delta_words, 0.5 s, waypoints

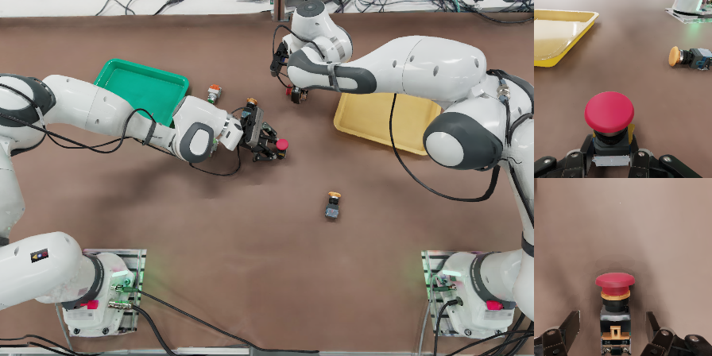R 101 913 631, 1 100 -1, 32 1 95, 69. L 27 915 408, 81 57 -14, -16 0 -99, 37. Camera 936, -2 95 33, 100 2 0

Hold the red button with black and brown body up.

R left 1 up 1 away 3 ccw 1 tipleft 1 open 1 L down 2 tipleft 1 close 36
